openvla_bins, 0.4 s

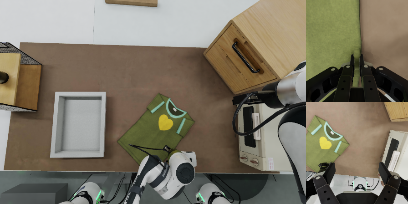R 338 -1 529, -7 14 99, 100 -5 8, 88. L 110 294 854, -2 12 99, 76 65 -7, 11. Camera 897, 3 -12 -99

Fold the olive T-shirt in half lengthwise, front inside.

128 128 128 128 128 128 255 121 118 100 91 171 121 1
